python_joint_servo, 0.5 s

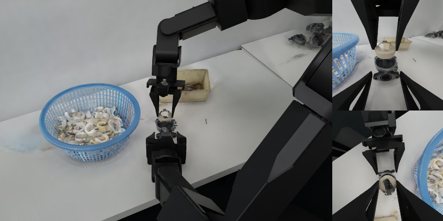R joints -75 -2 100 -47 -46 65 24, 445 104 106, -22 34 -92, 84 54 0, 38. L joints 16 -37 -48 79 32 -19 15, 425 125 45, 62 -77 -15, -78 -63 1, 62. Camera -98 795 839, 48 -61 -64, -79 -62 0
right.servo_j([-1.313, -0.041, 1.750, -0.825, -0.800, 1.129, 0.418])
right.gripper.move(0.038)
left.servo_j([0.285, -0.650, -0.839, 1.385, 0.562, -0.336, 0.266])
left.gripper.move(0.062)

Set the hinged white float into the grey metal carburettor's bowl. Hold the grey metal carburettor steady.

right.servo_j([-1.310, -0.039, 1.752, -0.828, -0.770, 1.131, 0.386])
right.gripper.move(0.032)
left.gripper.move(0.052)
